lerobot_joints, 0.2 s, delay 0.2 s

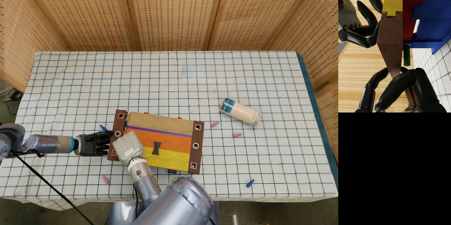R joints 133 -97 -8 -105 21 70 -19, 325 128 149, -22 43 -87, 86 51 3, 4, tips -18 102 100, -39 111 130, -40 85 90, -52 87 72, -66 87 59. L joints -72 -75 35 -65 124 50 -206, 404 181 140, 63 -78 6, 6 -3 -100, 23, tips 15 97 108, 39 118 135, 33 85 81, 45 87 64, 61 89 53. Camera 204 -32 850, 37 1 -93, 1 -100 -1
{"right_j1.pos": 133.3, "right_j2.pos": -97.2, "right_j3.pos": -7.7, "right_j4.pos": -105.4, "right_j5.pos": 20.8, "right_j6.pos": 70.2, "right_j7.pos": -18.6, "right_grip.pos": 4, "right_thumb_x.pos": -18.1, "right_thumb_y.pos": 102.2, "right_thumb_z.pos": 99.8, "right_index_x.pos": -39.1, "right_index_y.pos": 110.6, "right_index_z.pos": 130.1, "right_middle_x.pos": -40.3, "right_middle_y.pos": 85.2, "right_middle_z.pos": 89.6, "right_ring_x.pos": -51.6, "right_ring_y.pos": 86.5, "right_ring_z.pos": 72.3, "right_little_x.pos": -66.0, "right_little_y.pos": 87.0, "right_little_z.pos": 59.2, "left_j1.pos": -72.3, "left_j2.pos": -74.6, "left_j3.pos": 35.1, "left_j4.pos": -64.7, "left_j5.pos": 123.9, "left_j6.pos": 50.4, "left_j7.pos": -205.7, "left_grip.pos": 22, "left_thumb_x.pos": 14.8, "left_thumb_y.pos": 96.8, "left_thumb_z.pos": 108.0, "left_index_x.pos": 39.2, "left_index_y.pos": 117.8, "left_index_z.pos": 135.4, "left_middle_x.pos": 33.1, "left_middle_y.pos": 85.0, "left_middle_z.pos": 81.5, "left_ring_x.pos": 44.6, "left_ring_y.pos": 86.8, "left_ring_z.pos": 64.1, "left_little_x.pos": 60.6, "left_little_y.pos": 88.6, "left_little_z.pos": 53.3}

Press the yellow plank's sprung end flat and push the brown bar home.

{"right_j1.pos": 133.2, "right_j2.pos": -97.1, "right_j3.pos": -7.6, "right_j4.pos": -105.5, "right_j5.pos": 20.8, "right_j6.pos": 69.4, "right_j7.pos": -18.8, "right_grip.pos": 4, "right_thumb_x.pos": -18.1, "right_thumb_y.pos": 102.2, "right_thumb_z.pos": 99.8, "right_index_x.pos": -39.1, "right_index_y.pos": 110.6, "right_index_z.pos": 130.1, "right_middle_x.pos": -40.3, "right_middle_y.pos": 85.2, "right_middle_z.pos": 89.6, "right_ring_x.pos": -51.6, "right_ring_y.pos": 86.5, "right_ring_z.pos": 72.3, "right_little_x.pos": -66.0, "right_little_y.pos": 87.0, "right_little_z.pos": 59.2, "left_j1.pos": -73.4, "left_j2.pos": -74.8, "left_j3.pos": 34.6, "left_j4.pos": -66.0, "left_j5.pos": 123.7, "left_j6.pos": 49.8, "left_j7.pos": -205.0, "left_grip.pos": 4, "left_thumb_x.pos": 15.0, "left_thumb_y.pos": 96.6, "left_thumb_z.pos": 108.4, "left_index_x.pos": 39.2, "left_index_y.pos": 117.2, "left_index_z.pos": 135.2, "left_middle_x.pos": 33.1, "left_middle_y.pos": 85.0, "left_middle_z.pos": 81.5, "left_ring_x.pos": 44.5, "left_ring_y.pos": 86.8, "left_ring_z.pos": 64.0, "left_little_x.pos": 60.6, "left_little_y.pos": 88.6, "left_little_z.pos": 53.3}
